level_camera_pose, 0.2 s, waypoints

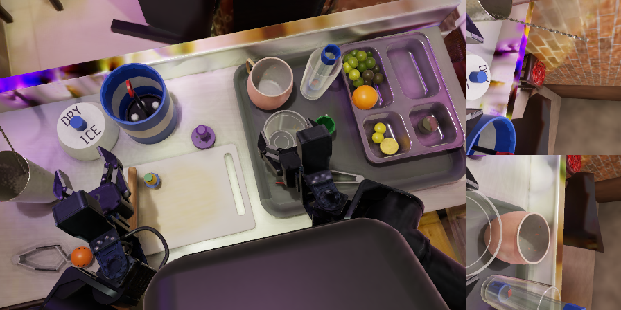R 102 720 214, -24 50 83, 96 0 28, 85. L -254 631 126, -50 29 82, 85 0 52, 69. Camera 821, 0 98 22, 100 0 0
R525680304476550583596500528085 L437658282450529582585500552069

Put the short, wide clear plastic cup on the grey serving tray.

R526680303476550583596500528068 L437658282450529582585500552070
